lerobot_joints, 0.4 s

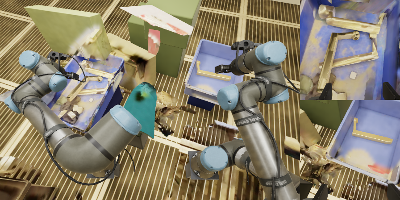R joints -73 -53 -112 -78 83 15, 370 -363 429, 49 1 -87, 1 -100 -1, 87. L joints -39 -71 -116 -71 70 55, 427 471 302, 40 -9 -91, -13 -99 4, 75. Camera -159 -5 1082, 49 2 -87, 1 -100 -2
{"right_j1.pos": -72.5, "right_j2.pos": -53.2, "right_j3.pos": -111.5, "right_j4.pos": -77.9, "right_j5.pos": 83.5, "right_j6.pos": 14.9, "right_grip.pos": 100, "left_j1.pos": -39.5, "left_j2.pos": -71.1, "left_j3.pos": -116.4, "left_j4.pos": -71.1, "left_j5.pos": 70.2, "left_j6.pos": 55.2, "left_grip.pos": 86}

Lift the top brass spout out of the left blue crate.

{"right_j1.pos": -72.5, "right_j2.pos": -53.2, "right_j3.pos": -111.5, "right_j4.pos": -77.9, "right_j5.pos": 83.5, "right_j6.pos": 14.9, "right_grip.pos": 100, "left_j1.pos": -37.5, "left_j2.pos": -87.6, "left_j3.pos": -114.3, "left_j4.pos": -62.2, "left_j5.pos": 70.1, "left_j6.pos": 62.8, "left_grip.pos": 74}
